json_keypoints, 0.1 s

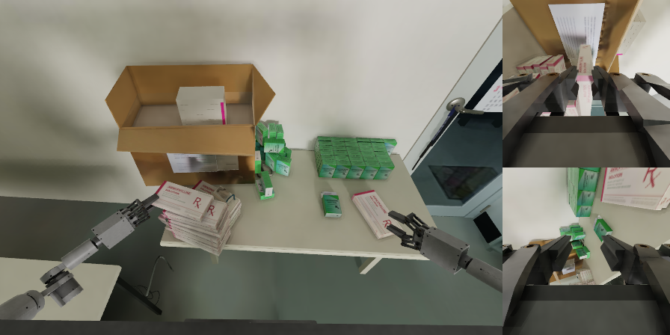R 519 -483 199, 80 45 -40, -37 -16 -91, 45. L 595 353 198, 76 -65 -1, 0 -2 100, 15. Base. Camera 105 -1 932, 67 0 -75, 1 -100 0
{"right": {"points": [423.5, -536.6, 247.4, 531.3, -477.6, 228.7, 507.1, -488.2, 169.3]}, "left": {"points": [503.6, 431.0, 199.6, 594.7, 352.5, 215.4, 594.6, 353.1, 180.3]}, "base": [0.0, 0.0, 0.000]}

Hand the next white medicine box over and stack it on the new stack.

{"right": {"points": [422.5, -511.0, 262.9, 525.0, -439.4, 259.0, 504.9, -449.4, 191.8]}, "left": {"points": [505.0, 428.2, 231.3, 596.1, 350.0, 241.2, 596.1, 350.3, 218.7]}}
